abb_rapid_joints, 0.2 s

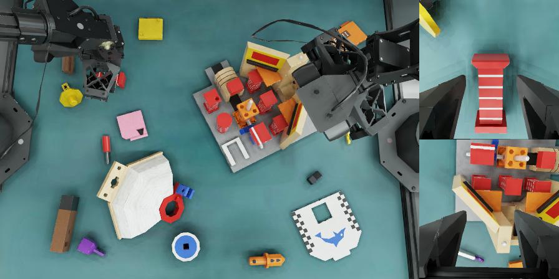R joints -5 -23 25 2 67 -39, 23 -160 231, -1 33 -94, 85 51 16, 43. L joints 27 8 34 9 59 -153, 143 226 27, 2 25 -97, 99 -12 -1, 44. Camera -158 14 784, 21 -3 -98, 0 -100 3
T_ROB_R: MoveAbsJ [-5.3,-22.7,25.1,1.6,66.7,-39.3], vmax, fine, tool0;
T_ROB_R: g_MoveTo 43.2;
T_ROB_L: MoveAbsJ [26.5,8.0,34.4,9.5,59.4,-153.2], vmax, fine, tool0;
T_ROB_L: g_MoveTo 44.1;

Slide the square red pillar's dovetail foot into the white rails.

T_ROB_R: MoveAbsJ [-5.1,-21.5,25.7,1.6,66.4,-39.2], vmax, fine, tool0;
T_ROB_R: g_MoveTo 43.3;
T_ROB_L: MoveAbsJ [27.2,8.7,35.2,9.4,58.9,-153.7], vmax, fine, tool0;
T_ROB_L: g_MoveTo 44.4;
